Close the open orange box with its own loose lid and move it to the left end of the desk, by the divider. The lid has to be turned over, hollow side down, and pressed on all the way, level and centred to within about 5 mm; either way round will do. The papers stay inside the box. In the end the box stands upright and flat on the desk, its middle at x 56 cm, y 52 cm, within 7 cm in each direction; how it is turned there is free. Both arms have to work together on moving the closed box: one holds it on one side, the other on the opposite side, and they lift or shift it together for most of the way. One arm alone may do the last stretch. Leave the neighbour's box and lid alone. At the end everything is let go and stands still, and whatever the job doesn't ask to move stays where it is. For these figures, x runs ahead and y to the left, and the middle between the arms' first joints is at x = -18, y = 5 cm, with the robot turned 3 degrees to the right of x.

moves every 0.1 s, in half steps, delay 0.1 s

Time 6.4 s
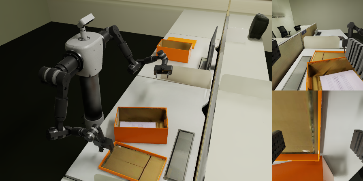C534 R451839545511597523408501539080e374801563 L552740648481499402402508518080e505778768

R496566531e484508538
R496516512
hold
hold
hold
R500500500500498500460 L500500500491500457500
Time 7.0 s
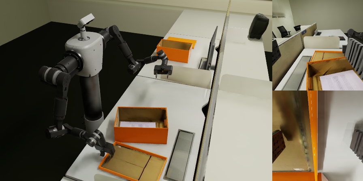C534 R450844548510596524408500539072e371802568 L552740649481499402403516518080e505778768

R500500500500498500460 L500500500484500414500
R500500500500500500460 L499500498482500409500
R500500500500500500460 L499500498481500407500
R500500500500500500466 L500500500481500407500
R500500500500500500486 L500500500484500408500
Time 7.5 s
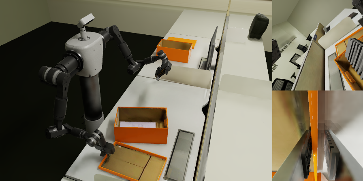C534 R450844548510596524408500538003e371802568 L552740649481499402446583510080e504779766

Re491498488 L500498500484500408500
Re491496486 L499498498481500407500
L499500498490500448500
L500500500499500492500
hold
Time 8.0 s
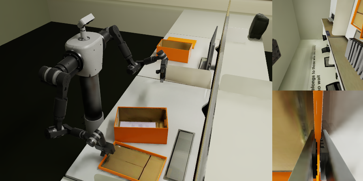C534 R450844548510596524408500538003e372801565 L552740648481500402501600499080e503779765

hold
R514476497e510496481
R543412489503502497498e541482438
R564338477505500492498e574460388
R557292462500498494498e593434358
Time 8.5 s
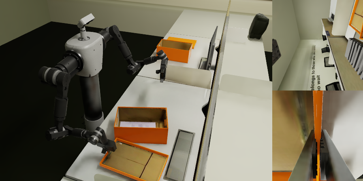C534 R457827547511595529408499540003e378797555 L552740648481500402501600499080e503779765

R530288455493498498498e592416356
R505320456490498502498e575414377
R496384465490498502498e545436420
R500452483494498500498e517470466
R501490496
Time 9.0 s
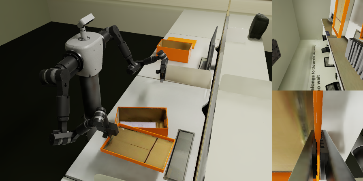C534 R459790540510596525408499538003e394783531 L552740648481500402501600499080e503779765

hold
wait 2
R510496509502500499498e510498503
R535484538508500497498e538496512
R566464576514498497498e575488524
R592440611516492496498e611474536
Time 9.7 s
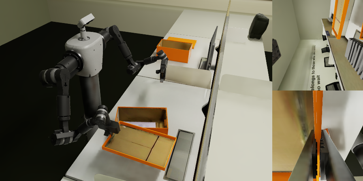C534 R465787547510595529408498539003e403779533 L552740648481500402501600499080e503779765

R606416640516488496498e636458546
R606396662512484498498e649438554
R593382673506482498498e652418560
R574376673499480496498e645402564
R551380664490480497498e630390565
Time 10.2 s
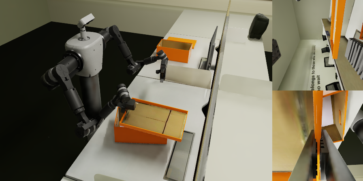C534 R490759592505593537404495526003e437762547 L552740648481500402501600499080e503779765

R531392644484484497498e610388562
R515412618482486496498e586398556
R504434588483490495498e561418544
R499460551490494497498e534450528
R499484522e512480510
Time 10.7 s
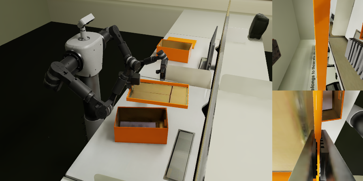C534 R493743615505597526402500519003e455743557 L552740648481500402501600499080e503779764

R500496506
hold
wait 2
L492504467e496500478
L477510406497500503500e488500438
L469506392e485498429
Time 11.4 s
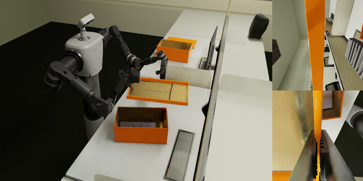C534 R493743615504597526402499519003e457741558 L550742640482499402500600499080e502779762

L476500441e491498458
L493496486
hold
hold
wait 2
L500500500500500500460
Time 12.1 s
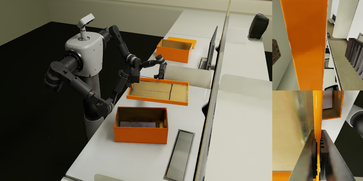C534 R493743615504597526402499519003e457741558 L547743633481498402499600498080e501779754

L500500500500500500460
L500500500500500500460
L500500500500500500460
L500500500500500500466
L500500500500500500473
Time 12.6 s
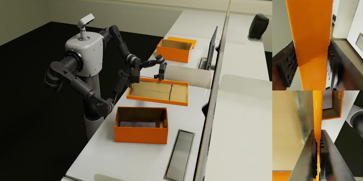C534 R493743615504597526402499519003e457741558 L547742633481498402499600498028e501779754

L500500500500500500473
L500500500500500500473
R500500500500500500540
R500500500500500500540
R499500498500500500540
R499500498500500500540
R500502500500500500528
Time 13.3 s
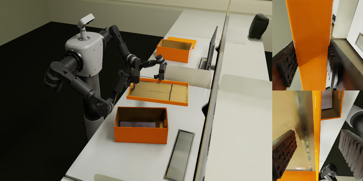C534 R493743615504597526402499518070e457741558 L547743633481498402499600499028e501779754

R500502500500500500510
hold
hold
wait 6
R505494483e501492491
R513478442496498501500e498472465
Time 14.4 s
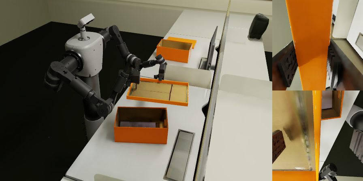C534 R493742614504597526402500518080e456739555 L547743633481498402499600499028e501779754

R519454389492494503500e494446432
R519428346494492502500e488424409
R509408326498494501500e477412396
R496396325502494499500e467408397
R483394342504494499500e463412409
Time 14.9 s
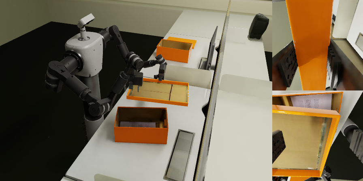C534 R495724578500597523400498508080e453725538 L547743633481498402499600499028e501779754

R478410376505496496500e465426428
R483442423505498496500e475454454
R492476467e489480481
R499494492
hold
